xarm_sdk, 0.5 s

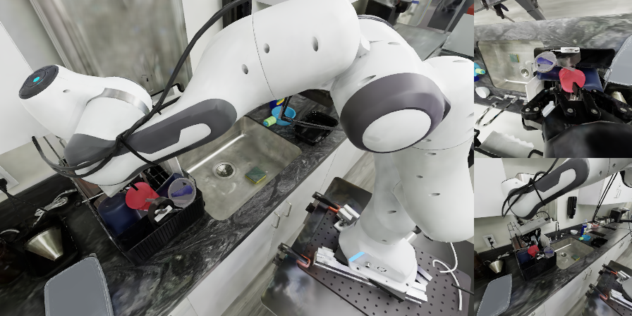R 571 333 266, 5 -23 -97, 12 97 -23, 39. Camera 123 495 782, 41 -54 -73, -80 -60 0
arm.set_servo_cartesian([571.1, 332.8, 265.8, -166.9, 4.3, 174.0])
arm.set_gripper_position(379)

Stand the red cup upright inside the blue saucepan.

arm.set_servo_cartesian([575.1, 328.0, 266.7, -165.6, 5.7, 173.5])
arm.set_gripper_position(381)
